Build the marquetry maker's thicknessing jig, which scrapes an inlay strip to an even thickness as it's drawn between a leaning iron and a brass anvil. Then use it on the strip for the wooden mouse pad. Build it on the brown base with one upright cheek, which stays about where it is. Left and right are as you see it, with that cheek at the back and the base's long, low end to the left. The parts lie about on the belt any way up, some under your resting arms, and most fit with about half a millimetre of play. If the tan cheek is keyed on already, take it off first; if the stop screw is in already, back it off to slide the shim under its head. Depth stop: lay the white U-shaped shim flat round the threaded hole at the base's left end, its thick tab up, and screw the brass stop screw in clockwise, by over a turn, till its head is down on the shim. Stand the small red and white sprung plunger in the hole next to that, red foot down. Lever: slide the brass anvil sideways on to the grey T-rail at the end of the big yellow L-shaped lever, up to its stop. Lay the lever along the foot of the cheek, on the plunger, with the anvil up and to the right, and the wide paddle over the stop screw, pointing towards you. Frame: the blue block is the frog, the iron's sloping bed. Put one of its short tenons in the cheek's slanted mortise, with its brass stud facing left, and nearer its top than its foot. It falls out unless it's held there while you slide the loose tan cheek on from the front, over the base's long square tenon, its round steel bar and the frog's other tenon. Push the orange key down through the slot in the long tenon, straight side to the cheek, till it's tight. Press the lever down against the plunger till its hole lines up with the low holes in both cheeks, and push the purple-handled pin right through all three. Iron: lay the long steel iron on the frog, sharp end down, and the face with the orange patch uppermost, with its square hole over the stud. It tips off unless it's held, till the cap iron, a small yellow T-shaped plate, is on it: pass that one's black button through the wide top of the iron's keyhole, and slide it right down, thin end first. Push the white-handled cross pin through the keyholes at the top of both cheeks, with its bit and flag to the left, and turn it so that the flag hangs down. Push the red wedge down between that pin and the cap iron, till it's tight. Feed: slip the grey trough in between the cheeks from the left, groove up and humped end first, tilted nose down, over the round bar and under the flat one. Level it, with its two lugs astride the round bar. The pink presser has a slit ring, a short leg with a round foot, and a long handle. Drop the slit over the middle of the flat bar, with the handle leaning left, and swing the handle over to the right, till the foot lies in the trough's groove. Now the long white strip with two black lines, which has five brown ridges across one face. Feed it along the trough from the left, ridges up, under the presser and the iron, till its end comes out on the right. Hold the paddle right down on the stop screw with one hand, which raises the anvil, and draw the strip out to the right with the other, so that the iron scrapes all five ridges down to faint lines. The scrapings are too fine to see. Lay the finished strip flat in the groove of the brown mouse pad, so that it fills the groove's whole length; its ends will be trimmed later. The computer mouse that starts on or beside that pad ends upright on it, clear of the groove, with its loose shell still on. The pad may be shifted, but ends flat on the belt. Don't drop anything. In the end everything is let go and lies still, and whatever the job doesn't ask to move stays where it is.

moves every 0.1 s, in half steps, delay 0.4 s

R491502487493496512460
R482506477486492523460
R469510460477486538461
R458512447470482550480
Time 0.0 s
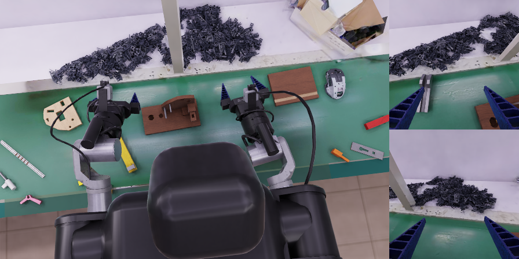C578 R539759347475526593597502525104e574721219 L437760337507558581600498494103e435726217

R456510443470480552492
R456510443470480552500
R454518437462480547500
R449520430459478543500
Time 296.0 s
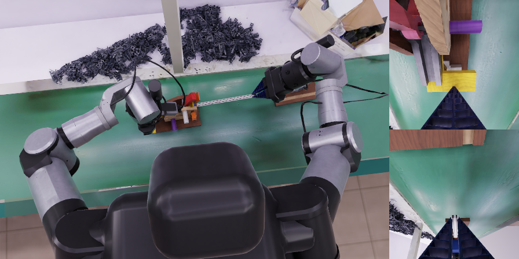C578 R556772336450586492515500401011e589696281 L459775312498600499516499401000e412693275

R508500499 L500496500
R504500498
hold
hold
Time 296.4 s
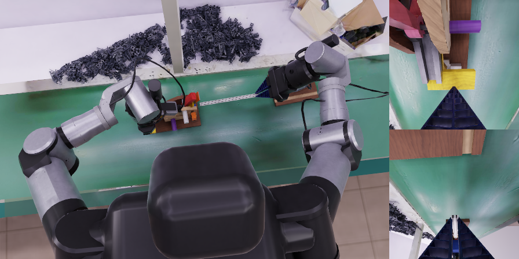C578 R559772337450586492515500401011e589695282 L459774312498600499516499401000e412693275

hold
hold
hold
hold
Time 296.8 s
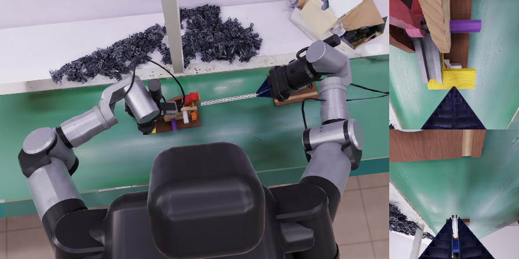C578 R560772337450586492515500401011e589694282 L459774312498600499516499401000e412692275

hold
R502498498502488498490 L493478491
R502496498506476494490 L485458483
R502488500511464491490 L477452484
R504486498513452489490 L473454486
R504482502513448487490 L469454488
R504484502513448487490 L469456486e461456491
R502484500513448489490 L483476491e476464498
R502484500513448487490 L496494500
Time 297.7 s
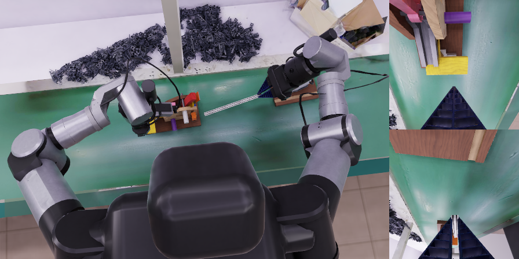C578 R561770336457589487536504407011e587692285 L455765309498600498516499401000e407688274

R502484502515448487490
R504484502515446487490
R506484500515446487490
R504484500513448487490e518480501 Le496484504
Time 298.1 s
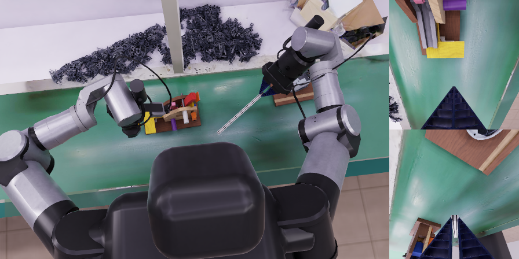C578 R562767336471594482569507428011e585689289 L450758307498600499516499401000e401682273

R506488498511446489490e514474505 Le496482506
R508490501509444487490
R504490500505446488490
R504492500501446488490
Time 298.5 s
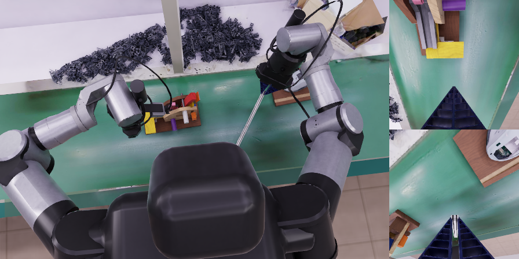C578 R563764336487598484592506460011e586687289 L450759306498600499516499401000e401682273

R506494500499446488490
R502496498499446488490
R504496498499446488490e499476512
R504496498499444490490e503472510 Le498488504
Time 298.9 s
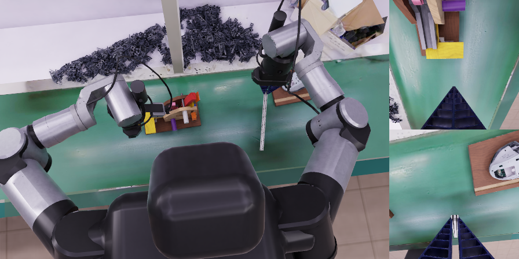C578 R565762335501599486600499500011e587684290 L450759306498600499516499401000e401680274

R512494503499444488490 Le498486504
R506496500499446488490
R506498498497446488490
R508502499495446488490
